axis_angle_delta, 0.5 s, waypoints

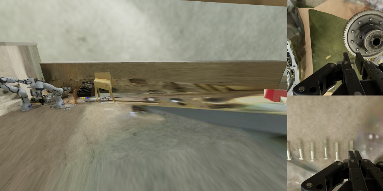R 103 75 30, -7 -7 -100, 4 100 -7, 5. L 331 283 214, 0 0 -100, -1 100 0, 17. Camera -2819 -1555 1229, 92 -17 -36, -19 -98 0

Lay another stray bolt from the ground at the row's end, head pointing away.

right position: -1.1 2.9 0.8; rotation: 0.83 0.42 0.37 4.8; gripper: 0.0
left position: 0.0 0.0 0.0; rotation: 0.78 -0.51 -0.36 0.1; gripper: 1.7
